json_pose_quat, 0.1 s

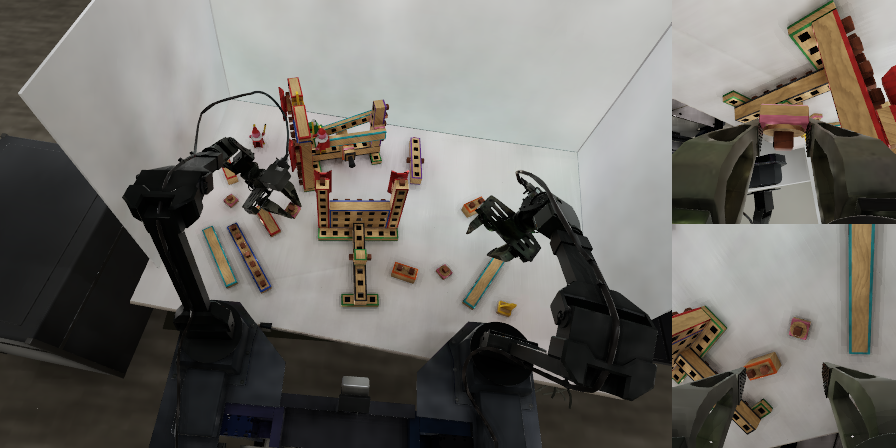R 246 -275 191, 17 26 -95, -64 -71 -30, 61. L 318 169 160, -20 -63 -75, 88 -45 15, 31. Camera -197 31 996, 50 3 -87, 7 -100 1
{"right": {"position": [0.246, -0.275, 0.191], "rotation": [0.152, -0.923, 0.352, -0.033], "gripper": 0.061}, "left": {"position": [0.318, 0.169, 0.160], "rotation": [0.240, 0.810, 0.467, -0.261], "gripper": 0.031}}

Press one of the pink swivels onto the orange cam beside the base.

{"right": {"position": [0.244, -0.265, 0.183], "rotation": [0.166, -0.914, 0.370, -0.023], "gripper": 0.062}, "left": {"position": [0.327, 0.168, 0.183], "rotation": [0.250, 0.816, 0.461, -0.241], "gripper": 0.000}}
